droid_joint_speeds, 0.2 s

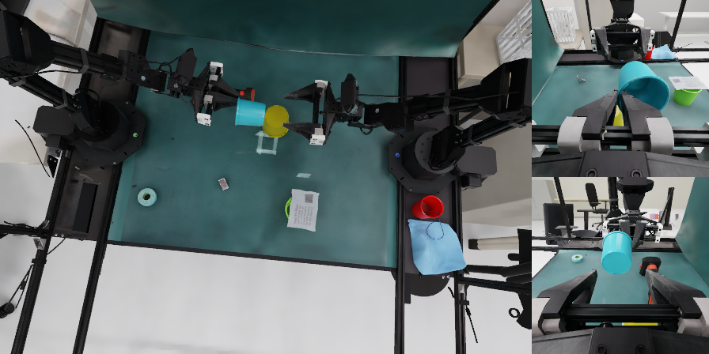R joints -10 -3 57 -13 -52 8, 34 -48 206, -1 100 -2, 100 1 1, 67. L joints 22 -9 60 37 -51 -24, 55 71 195, -10 -99 -11, -100 10 1, 1. Camera -312 -18 949, 23 1 -97, 9 -100 1

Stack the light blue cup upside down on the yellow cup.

[0.00, 0.00, 0.00, 0.00, 0.00, 0.00, 0.00, 0.11, 0.21, -0.11, 0.13, -0.37, -0.01, 1.00]
